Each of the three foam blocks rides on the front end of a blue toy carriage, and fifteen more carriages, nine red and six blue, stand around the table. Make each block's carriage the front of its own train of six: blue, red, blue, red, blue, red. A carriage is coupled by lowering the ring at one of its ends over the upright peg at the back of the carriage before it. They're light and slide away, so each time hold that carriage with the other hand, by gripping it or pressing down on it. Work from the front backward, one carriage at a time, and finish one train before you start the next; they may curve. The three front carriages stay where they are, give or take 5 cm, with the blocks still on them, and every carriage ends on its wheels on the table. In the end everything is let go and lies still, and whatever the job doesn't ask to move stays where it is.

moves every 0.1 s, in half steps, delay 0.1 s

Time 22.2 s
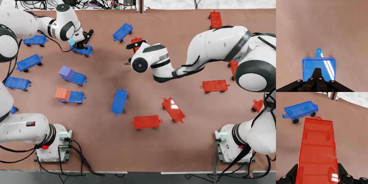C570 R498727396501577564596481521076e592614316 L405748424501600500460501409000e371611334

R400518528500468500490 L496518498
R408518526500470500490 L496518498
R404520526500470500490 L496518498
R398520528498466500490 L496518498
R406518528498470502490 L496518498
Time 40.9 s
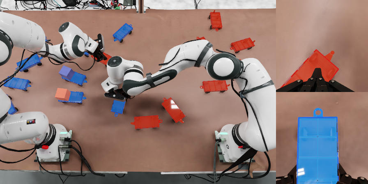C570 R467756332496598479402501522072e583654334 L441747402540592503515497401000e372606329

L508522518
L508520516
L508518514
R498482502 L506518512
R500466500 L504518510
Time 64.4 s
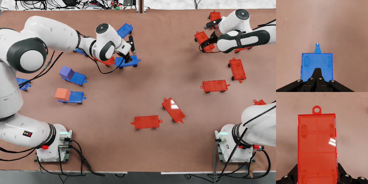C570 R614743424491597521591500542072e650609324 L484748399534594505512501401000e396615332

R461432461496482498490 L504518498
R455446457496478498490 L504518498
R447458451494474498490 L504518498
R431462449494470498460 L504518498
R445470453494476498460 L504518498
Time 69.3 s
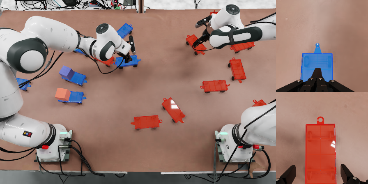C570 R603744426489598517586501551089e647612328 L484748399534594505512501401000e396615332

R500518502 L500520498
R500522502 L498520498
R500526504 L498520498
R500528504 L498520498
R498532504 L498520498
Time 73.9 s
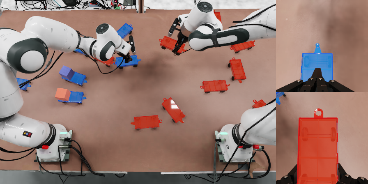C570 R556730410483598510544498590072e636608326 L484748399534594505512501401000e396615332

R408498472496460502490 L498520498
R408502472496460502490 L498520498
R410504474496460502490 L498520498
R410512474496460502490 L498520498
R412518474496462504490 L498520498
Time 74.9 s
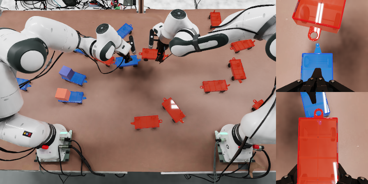C570 R526737399480598502508500600072e625619336 L484748399534594505512501401000e396615332

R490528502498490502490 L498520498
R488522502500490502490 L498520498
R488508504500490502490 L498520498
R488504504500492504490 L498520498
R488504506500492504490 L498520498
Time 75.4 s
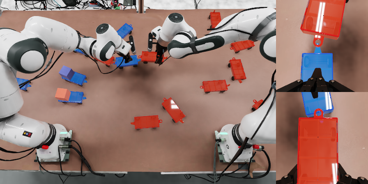C570 R526743398481598500506501600072e624623338 L484748399534594505512501401000e396615332

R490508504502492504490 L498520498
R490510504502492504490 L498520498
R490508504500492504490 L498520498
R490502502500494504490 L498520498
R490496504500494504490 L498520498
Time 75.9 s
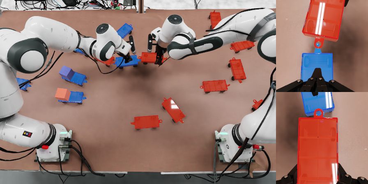C570 R526745398481598500505501600072e623624339 L484748399534594505512501401000e396615332

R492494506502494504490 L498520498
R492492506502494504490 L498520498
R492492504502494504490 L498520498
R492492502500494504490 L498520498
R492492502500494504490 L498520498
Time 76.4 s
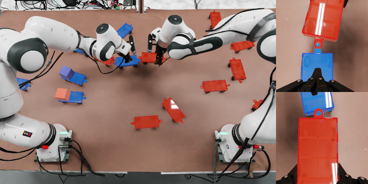C570 R526746399481598500506501600072e623624339 L484748399534594505512501401000e396615332

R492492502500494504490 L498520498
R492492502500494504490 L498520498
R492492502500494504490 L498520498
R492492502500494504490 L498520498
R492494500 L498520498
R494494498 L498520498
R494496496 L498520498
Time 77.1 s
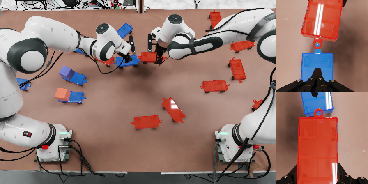C570 R525745400480598501503500600072e623624339 L484748399534594505512501401000e396615332

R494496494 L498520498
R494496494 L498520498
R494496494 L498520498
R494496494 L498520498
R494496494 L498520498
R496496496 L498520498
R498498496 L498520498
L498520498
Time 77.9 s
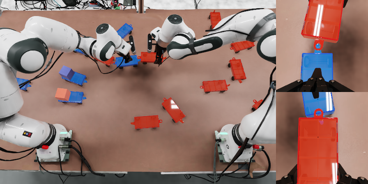C570 R525745399480598501502500600072e623625339 L484748399534594505512501401000e396615332

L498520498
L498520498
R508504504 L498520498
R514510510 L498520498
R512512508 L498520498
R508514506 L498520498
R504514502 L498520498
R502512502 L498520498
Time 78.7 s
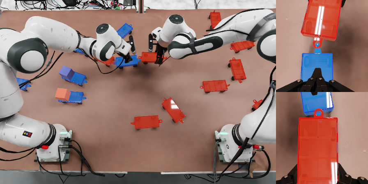C570 R526747400479598500502501600072e624626340 L484748399534594505512501401000e396615332

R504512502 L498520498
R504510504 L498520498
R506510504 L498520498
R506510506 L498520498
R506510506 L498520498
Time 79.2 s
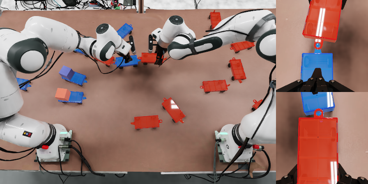C570 R526748400478598499503502600072e624627341 L484748399534594505512501401000e396615332

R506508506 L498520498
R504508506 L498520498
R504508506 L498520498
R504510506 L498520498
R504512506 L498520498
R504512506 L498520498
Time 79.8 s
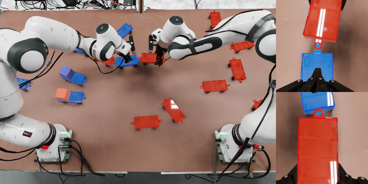C570 R526749400478598499503502600072e624627341 L484748399534594505512501401000e396615332

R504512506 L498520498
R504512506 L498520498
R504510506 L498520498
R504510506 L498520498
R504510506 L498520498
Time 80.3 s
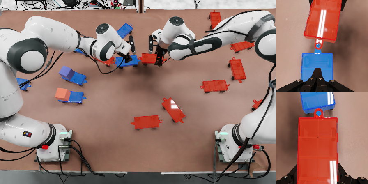C570 R526750399478597498503502600072e624628341 L484748399534594505512501401000e396615332

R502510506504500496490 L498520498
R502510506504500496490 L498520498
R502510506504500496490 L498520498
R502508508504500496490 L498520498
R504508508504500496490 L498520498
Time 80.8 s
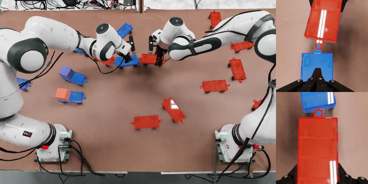C570 R526751399478598498503503600072e624628342 L484748399534594505512501401000e396615332

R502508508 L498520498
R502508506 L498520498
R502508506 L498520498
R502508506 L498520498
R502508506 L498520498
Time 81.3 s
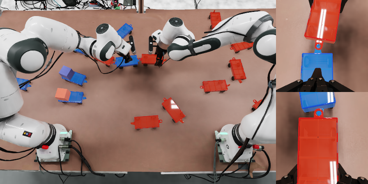C570 R526752400478598498503502600072e623629342 L484748399534594505512501401000e396615332

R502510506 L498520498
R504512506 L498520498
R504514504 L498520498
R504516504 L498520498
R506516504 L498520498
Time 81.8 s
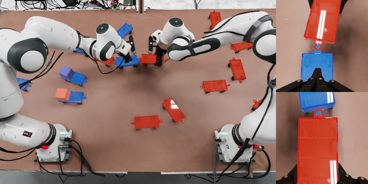C570 R526752400478597499503502600072e623629342 L484748399534594505512501401000e396615332

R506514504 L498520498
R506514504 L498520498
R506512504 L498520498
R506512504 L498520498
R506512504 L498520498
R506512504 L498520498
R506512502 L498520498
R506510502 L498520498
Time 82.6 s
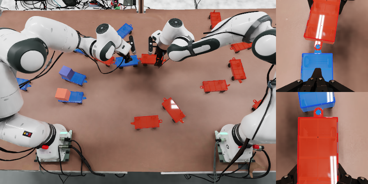C570 R526753400479598499502501600072e623629342 L484748399534594505512501401000e396615332

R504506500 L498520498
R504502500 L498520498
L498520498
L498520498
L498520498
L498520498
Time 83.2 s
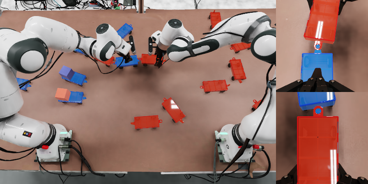C570 R526754401479598500502501600072e622630342 L484748399534594505512501401000e396615332

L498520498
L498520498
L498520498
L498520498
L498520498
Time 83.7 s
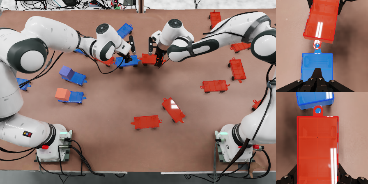C570 R526754401480598500503501600072e622630342 L484748399534594505512501401000e396615332

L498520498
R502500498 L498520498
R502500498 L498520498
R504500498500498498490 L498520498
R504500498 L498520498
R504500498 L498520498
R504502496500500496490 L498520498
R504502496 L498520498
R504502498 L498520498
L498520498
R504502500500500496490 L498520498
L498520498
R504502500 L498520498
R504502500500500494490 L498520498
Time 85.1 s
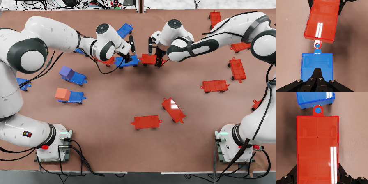C570 R527755400481598500503501600072e622630342 L484748399534594505512501401000e396615332

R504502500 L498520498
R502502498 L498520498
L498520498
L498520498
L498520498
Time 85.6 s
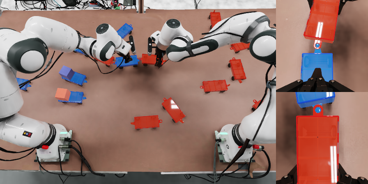C570 R527755400482598500503501600072e621630342 L484748399534594505512501401000e396615332

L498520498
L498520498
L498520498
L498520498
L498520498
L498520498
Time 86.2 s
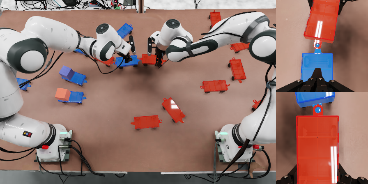C570 R527755400483599500503500600072e621630342 L484748399534594505512501401000e396615332

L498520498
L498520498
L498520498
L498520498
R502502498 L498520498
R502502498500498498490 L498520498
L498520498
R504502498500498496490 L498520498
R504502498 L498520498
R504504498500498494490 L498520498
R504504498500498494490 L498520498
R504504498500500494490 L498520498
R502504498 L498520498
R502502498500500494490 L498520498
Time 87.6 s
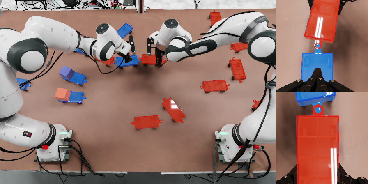C570 R527755400486599500503500600072e619630341 L484748399534594505512501401000e396615332

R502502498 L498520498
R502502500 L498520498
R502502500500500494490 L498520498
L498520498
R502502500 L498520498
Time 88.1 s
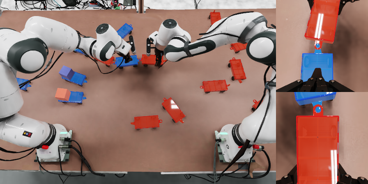C570 R527755400489599500503500600072e618630341 L484748399534594506512501401000e396615332

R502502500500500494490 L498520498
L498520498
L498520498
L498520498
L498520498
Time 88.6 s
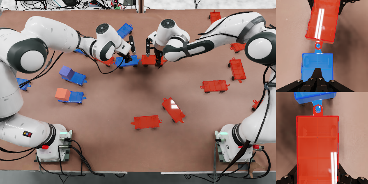C570 R527755400491600500503501600072e617630341 L484748399534594506512502401000e396615332

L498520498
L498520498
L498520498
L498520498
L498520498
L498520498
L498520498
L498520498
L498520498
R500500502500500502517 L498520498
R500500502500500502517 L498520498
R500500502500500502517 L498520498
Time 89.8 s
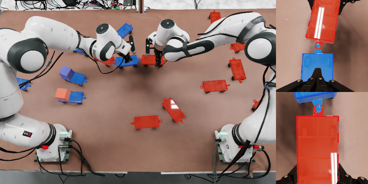C570 R528755400491600500503500600075e617630341 L484748399534594506512502401000e396615332

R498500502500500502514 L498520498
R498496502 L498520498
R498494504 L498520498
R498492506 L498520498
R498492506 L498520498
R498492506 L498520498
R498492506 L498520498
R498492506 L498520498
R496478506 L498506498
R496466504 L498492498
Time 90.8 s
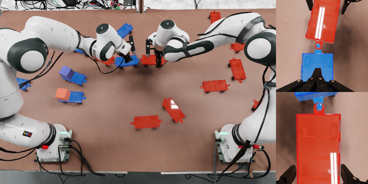C570 R528756400492600500503501600089e617630341 L484748399534594506512502401000e396615332

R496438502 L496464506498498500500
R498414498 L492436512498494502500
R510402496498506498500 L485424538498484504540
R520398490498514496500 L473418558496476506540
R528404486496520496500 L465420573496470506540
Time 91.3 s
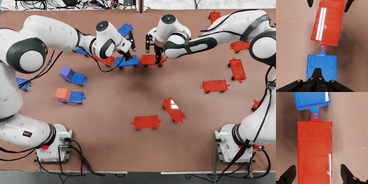C570 R527745403490600501505499600089e619626339 L484743404534594507517502401014e396614331

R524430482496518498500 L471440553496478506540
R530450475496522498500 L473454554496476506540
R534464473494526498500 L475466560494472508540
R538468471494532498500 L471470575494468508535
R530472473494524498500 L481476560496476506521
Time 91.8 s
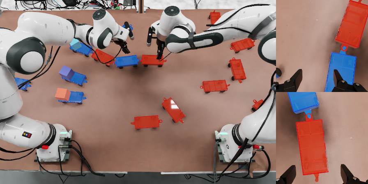C570 R531736404492600503519499598089e621619335 L478736417529595512534501406080e396613331

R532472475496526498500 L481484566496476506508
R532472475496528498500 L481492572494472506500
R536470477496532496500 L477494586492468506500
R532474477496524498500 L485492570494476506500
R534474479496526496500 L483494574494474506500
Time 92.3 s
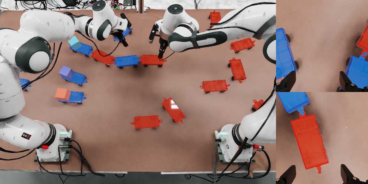C570 R534733403493600503533500594089e622616333 L473735429525596514547501412089e398617333

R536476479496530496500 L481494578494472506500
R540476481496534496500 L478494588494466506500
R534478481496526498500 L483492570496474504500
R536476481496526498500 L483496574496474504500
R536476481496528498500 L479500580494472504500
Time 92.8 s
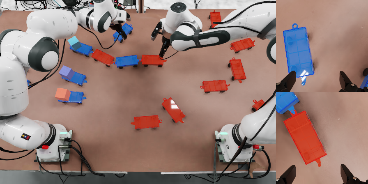C570 R539731403495600503548500588089e623613330 L469735442520597516561500421089e400624338

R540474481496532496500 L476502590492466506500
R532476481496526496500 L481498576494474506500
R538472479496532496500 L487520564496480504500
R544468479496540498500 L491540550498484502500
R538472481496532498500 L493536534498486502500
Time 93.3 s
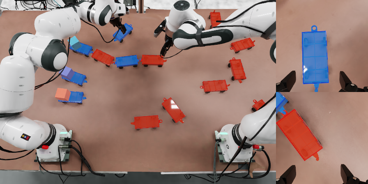C570 R543729403497600502563500578089e624610328 L466738454516598516572500431089e402635343

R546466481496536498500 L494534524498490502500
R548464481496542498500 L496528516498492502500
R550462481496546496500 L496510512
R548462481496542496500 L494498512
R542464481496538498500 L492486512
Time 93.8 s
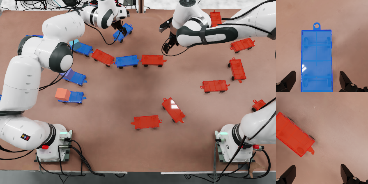C570 R550725403498600502580500561089e625607324 L466747456515598515574499433089e404643345

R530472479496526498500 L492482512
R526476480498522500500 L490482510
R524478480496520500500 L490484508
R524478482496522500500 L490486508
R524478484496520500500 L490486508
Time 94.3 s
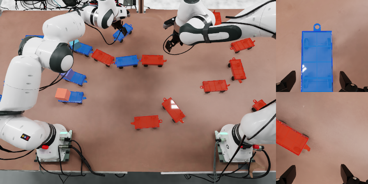C570 R554722403500600501588500548089e626604321 L466747457515598515574499433089e404643346

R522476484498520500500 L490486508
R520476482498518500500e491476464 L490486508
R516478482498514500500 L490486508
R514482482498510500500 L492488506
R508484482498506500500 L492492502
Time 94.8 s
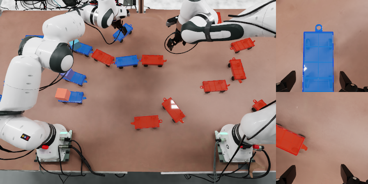C570 R558720403500600500592500540089e626603319 L466746457514598516575500434089e404643346

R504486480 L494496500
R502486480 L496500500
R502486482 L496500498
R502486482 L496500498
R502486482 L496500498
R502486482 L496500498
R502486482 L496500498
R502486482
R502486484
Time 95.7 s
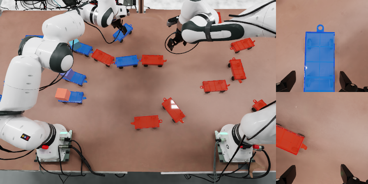C570 R558720402500600500592501538089e626602318 L465745458513598516576500435089e404643346

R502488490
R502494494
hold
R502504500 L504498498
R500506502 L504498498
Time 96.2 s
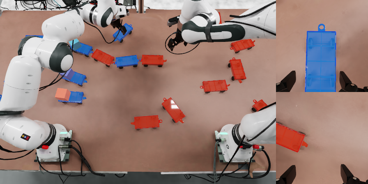C570 R558717400500600500593500537089e625600315 L465745458513598516576500435089e404643346

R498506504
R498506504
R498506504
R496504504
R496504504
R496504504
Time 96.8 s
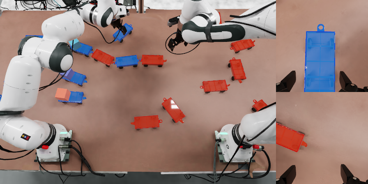C570 R558718400501600500593500537089e625600315 L465745458514598515576500435089e404643346

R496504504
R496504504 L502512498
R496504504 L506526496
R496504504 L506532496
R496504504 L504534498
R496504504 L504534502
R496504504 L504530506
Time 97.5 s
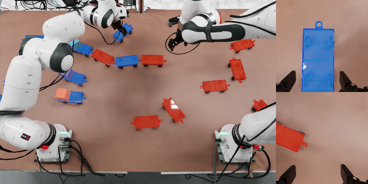C570 R558718400500600500593500537089e625600315 L465749456513598514575499434089e404645346

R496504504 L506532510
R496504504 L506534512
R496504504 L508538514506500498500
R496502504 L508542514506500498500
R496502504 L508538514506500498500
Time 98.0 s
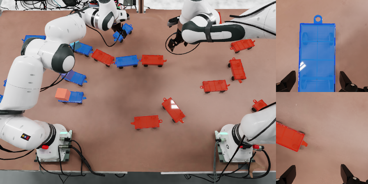C570 R558718400500600499593500538089e625600315 L465754455513598513575499434089e404647347

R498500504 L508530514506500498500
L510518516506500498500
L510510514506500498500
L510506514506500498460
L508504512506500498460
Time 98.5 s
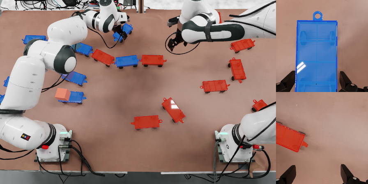C570 R558718401500600499593501538089e625601316 L465757456513598513575499434089e404650347

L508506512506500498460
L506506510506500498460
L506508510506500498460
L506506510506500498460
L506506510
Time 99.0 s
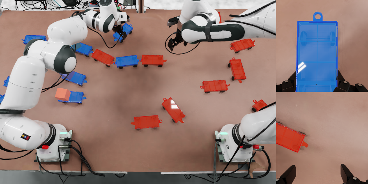C570 R558718401500600499593501538089e625601316 L465757456513598513575499434072e404650347

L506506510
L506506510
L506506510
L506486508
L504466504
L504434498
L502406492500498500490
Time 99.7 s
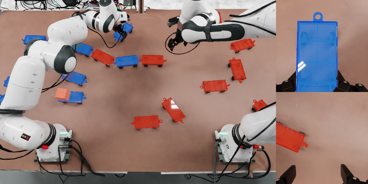C570 R558718401500600499593501538089e625601316 L466755458514598516575500434072e405648347

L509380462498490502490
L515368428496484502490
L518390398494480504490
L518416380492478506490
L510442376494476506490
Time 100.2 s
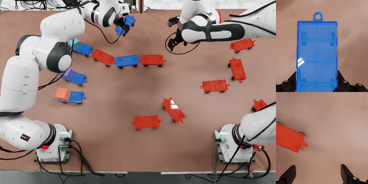C570 R558718401500600499593501538089e625601316 L473736452515597518581498441072e405636342

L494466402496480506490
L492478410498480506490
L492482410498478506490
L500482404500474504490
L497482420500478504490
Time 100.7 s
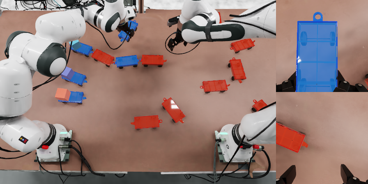C570 R558718401500600499593501538089e625601316 L478733437512598518587498451072e407624334

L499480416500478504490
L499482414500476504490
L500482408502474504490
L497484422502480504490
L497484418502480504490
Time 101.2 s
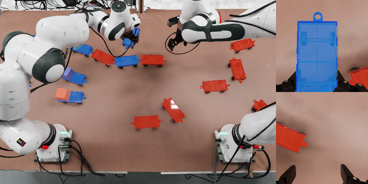C570 R558718401500600499593501538089e625601316 L484732422509598518593499464072e410618326

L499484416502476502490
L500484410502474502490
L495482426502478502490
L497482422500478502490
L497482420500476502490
